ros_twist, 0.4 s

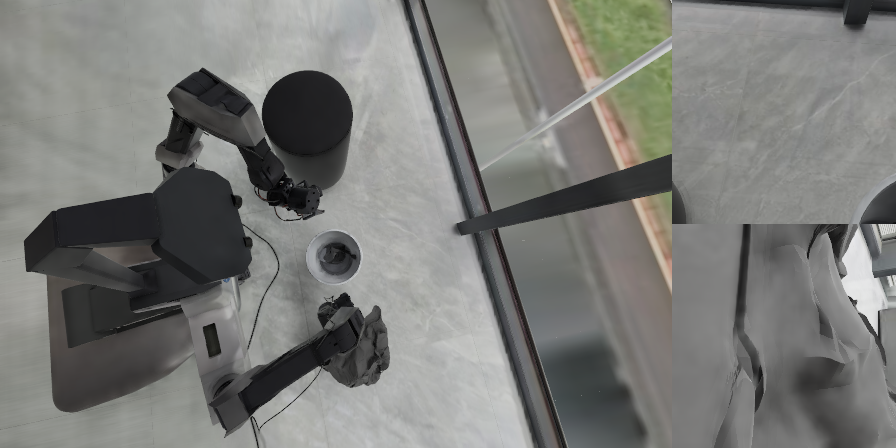R 273 -403 183, 15 -86 -49, 5 -48 87, 21. L 338 108 465, 51 -2 -86, -1 -100 1, 60. Camera 331 -94 1205, 5 16 -99, 95 -31 0

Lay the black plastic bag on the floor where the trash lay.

right_twist: {linear: {x: -0.016, y: 0.009, z: -0.126}, angular: {x: 0.20, y: 0.02, z: -0.20}}
right_gripper: {position: 0.017}
left_twist: {linear: {x: 0.006, y: -0.044, z: -0.103}, angular: {x: 0.00, y: 0.00, z: 0.00}}
left_gripper: {position: 0.060}
